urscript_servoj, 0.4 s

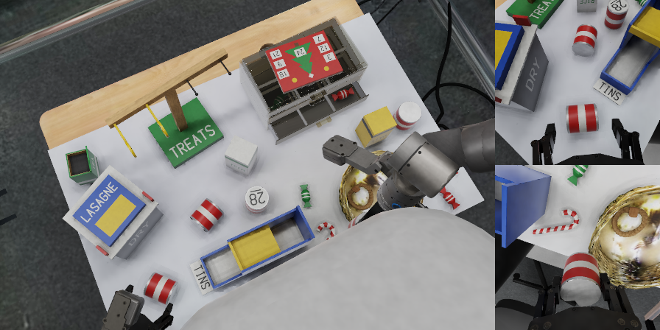R joints 53 71 -109 -121 110 36 -36, 148 -221 122, -12 16 -98, 32 -93 -19, 50. L joints 50 34 0 -111 -1 7 -30, 202 191 98, 46 -54 -71, -76 -65 0, 72. Camera 123 31 1012, 24 -12 -96, -44 -90 0
servoj([0.9178, 1.2448, -1.9045, -2.1138, 1.9154, 0.6257, -0.6354]) # right
rq_move(79) # right
servoj([0.8678, 0.5975, 0.0037, -1.9338, -0.0214, 0.1265, -0.5311]) # left
rq_move(0) # left

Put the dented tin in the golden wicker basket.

servoj([0.8654, 1.3522, -1.8621, -2.1231, 1.6860, 0.6994, -0.5590]) # right
rq_move(230) # right
